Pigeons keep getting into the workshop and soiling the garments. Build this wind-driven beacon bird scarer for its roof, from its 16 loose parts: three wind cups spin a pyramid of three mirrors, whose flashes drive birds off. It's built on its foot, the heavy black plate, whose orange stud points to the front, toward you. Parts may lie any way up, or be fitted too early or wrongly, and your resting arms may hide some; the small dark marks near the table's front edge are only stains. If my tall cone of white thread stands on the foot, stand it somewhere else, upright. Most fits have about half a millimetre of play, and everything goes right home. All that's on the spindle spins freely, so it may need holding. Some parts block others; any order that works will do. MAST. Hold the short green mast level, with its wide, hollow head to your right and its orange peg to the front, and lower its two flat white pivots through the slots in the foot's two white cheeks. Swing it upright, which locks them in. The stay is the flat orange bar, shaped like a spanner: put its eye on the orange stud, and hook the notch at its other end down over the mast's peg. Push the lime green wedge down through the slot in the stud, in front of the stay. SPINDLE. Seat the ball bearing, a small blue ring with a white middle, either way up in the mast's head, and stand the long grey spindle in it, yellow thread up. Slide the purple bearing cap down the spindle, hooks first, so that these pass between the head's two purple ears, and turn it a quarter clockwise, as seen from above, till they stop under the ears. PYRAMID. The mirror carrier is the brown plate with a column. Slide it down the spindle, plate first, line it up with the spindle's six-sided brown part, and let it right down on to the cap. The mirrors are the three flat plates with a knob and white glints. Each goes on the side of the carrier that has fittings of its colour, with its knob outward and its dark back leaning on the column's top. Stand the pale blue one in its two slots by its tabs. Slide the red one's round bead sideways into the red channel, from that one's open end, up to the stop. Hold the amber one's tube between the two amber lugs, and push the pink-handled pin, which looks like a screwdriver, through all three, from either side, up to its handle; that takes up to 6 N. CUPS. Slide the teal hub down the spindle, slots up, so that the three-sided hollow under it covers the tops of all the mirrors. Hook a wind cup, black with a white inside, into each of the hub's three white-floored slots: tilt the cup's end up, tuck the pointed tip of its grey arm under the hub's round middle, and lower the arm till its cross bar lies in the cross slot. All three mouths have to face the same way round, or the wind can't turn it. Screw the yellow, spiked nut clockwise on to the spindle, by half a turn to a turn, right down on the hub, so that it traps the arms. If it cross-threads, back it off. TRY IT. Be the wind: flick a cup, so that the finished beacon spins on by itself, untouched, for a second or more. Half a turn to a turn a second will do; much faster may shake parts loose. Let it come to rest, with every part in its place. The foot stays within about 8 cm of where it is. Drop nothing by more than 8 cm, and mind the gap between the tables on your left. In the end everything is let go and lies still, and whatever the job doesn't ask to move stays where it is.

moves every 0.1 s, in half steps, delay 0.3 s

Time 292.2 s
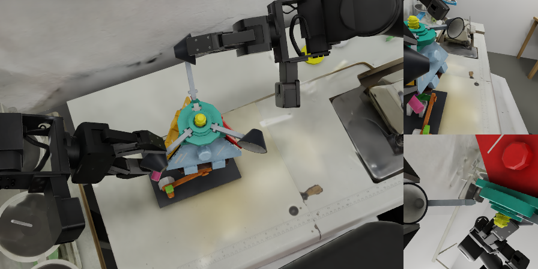C570 R489624331402500480510413452051e610585306 L478640291581557513450579463051e401570226

L500498500497500503490
L501498498492500503490
L498496499491498505490
L498496499491498507490
L500496500494498504490
hold
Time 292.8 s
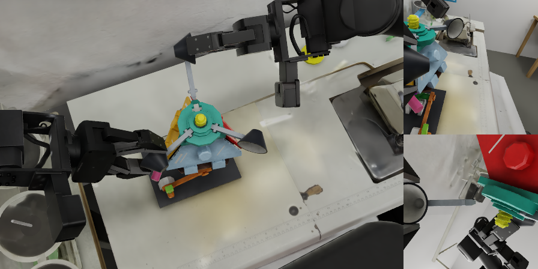C570 R489624331402500480510413451051e610585306 L478640291580560511449576459051e401570226

hold
hold
hold
R501502498
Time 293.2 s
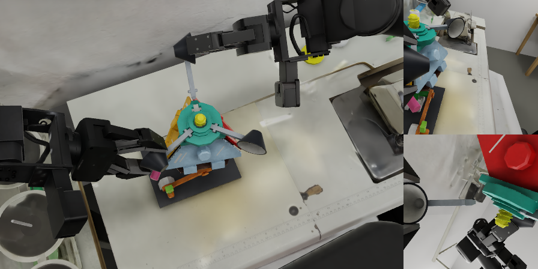C570 R489623331402500480510413451051e610586307 L478639291578561510448574457051e402568227

R501504498498500499490
R501506498
R502508496
R502508496496500500490
R502510496
R502512496
R502512496
R502510496496498498490
